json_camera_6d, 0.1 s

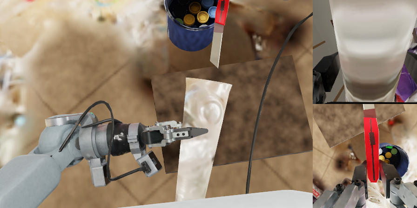R 129 -216 871, 5 37 93, -97 -20 13, 17. L 95 47 903, 97 -12 -23, 23 -7 97, 76. Camera 1205, 0 -26 -97
{"right": {"position": [0.129, -0.216, 0.871], "rotation": [-0.228, 0.907, -0.355, -0.972, -0.195, 0.128], "gripper": 0.017}, "left": {"position": [0.095, 0.047, 0.903], "rotation": [0.133, 0.990, 0.039, 0.225, -0.068, 0.972], "gripper": 0.076}}

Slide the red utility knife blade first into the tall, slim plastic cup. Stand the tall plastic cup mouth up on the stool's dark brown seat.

{"right": {"position": [0.128, -0.219, 0.864], "rotation": [-0.205, 0.913, -0.353, -0.977, -0.169, 0.131], "gripper": 0.000}, "left": {"position": [0.098, 0.044, 0.901], "rotation": [0.126, 0.990, 0.064, 0.233, -0.092, 0.968], "gripper": 0.035}}
